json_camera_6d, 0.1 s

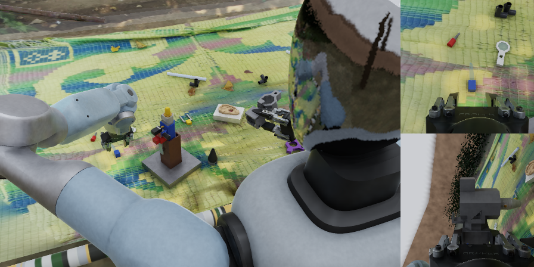R 157 -47 1047, -78 -30 56, 27 65 71, 43. L -263 45 1194, -20 41 89, 89 -30 33, 48. Camera 883, 0 -75 -66
{"right": {"position": [0.157, -0.047, 1.047], "rotation": [0.572, -0.702, 0.423, 0.267, 0.648, 0.713], "gripper": 0.043}, "left": {"position": [-0.263, 0.045, 1.194], "rotation": [-0.405, -0.861, 0.308, 0.893, -0.301, 0.334], "gripper": 0.048}}

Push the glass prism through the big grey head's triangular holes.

{"right": {"position": [0.157, -0.047, 1.047], "rotation": [0.572, -0.702, 0.423, 0.267, 0.648, 0.714], "gripper": 0.000}, "left": {"position": [-0.265, 0.050, 1.205], "rotation": [-0.409, -0.851, 0.328, 0.890, -0.294, 0.348], "gripper": 0.034}}
